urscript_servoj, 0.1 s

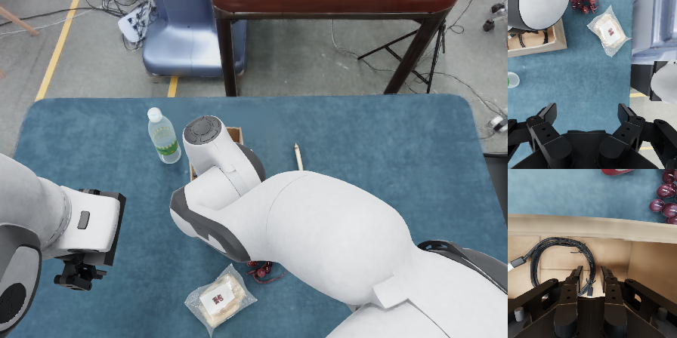R joints 20 32 13 -111 -12 137 71, 506 67 54, -7 -6 -100, -97 -24 8, 26. L joints -1 -41 0 -153 -1 113 44, 332 242 315, 1 -1 -100, -100 0 -1, 85. Camera 250 -13 864, 39 1 -92, 4 -100 0
servoj([0.3473, 0.5634, 0.2232, -1.9452, -0.2046, 2.3952, 1.2469]) # right
rq_move(178) # right
servoj([-0.0168, -0.7149, -0.0029, -2.6762, -0.0182, 1.9691, 0.7757]) # left
rq_move(0) # left

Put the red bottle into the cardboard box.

servoj([0.3474, 0.5653, 0.2230, -1.9422, -0.2049, 2.3899, 1.2469]) # right
rq_move(179) # right
